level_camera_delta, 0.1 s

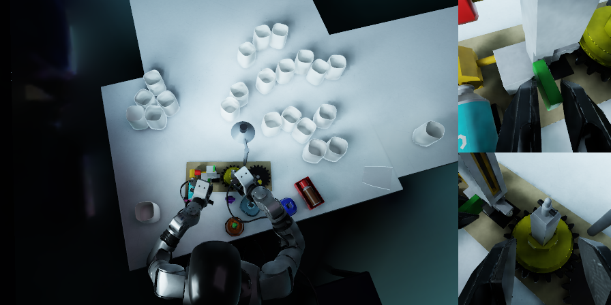R 29 1059 269, -48 65 59, 77 -1 64, 49. L -85 1111 253, 30 57 77, 94 -2 -35, 19. Camera 1150, 0 94 33, 100 0 0

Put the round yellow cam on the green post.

R500500500500500500501 L492501502500498502495
